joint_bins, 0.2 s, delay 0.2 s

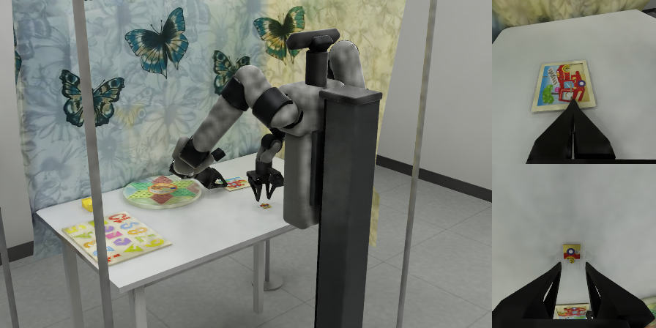R joints -72 39 -106 -114 -35 1 -52, 259 -50 30, -1 2 -100, 19 98 2, 40. L joints -31 20 -47 -64 6 -14 -62, 462 -39 16, -14 -82 -55, -98 21 -6, 0. Camera -1113 1165 818, 72 -60 -34, -64 -77 0

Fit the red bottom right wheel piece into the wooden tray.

129 127 126 127 127 131 128 115 128 130 127 126 129 129 130 0
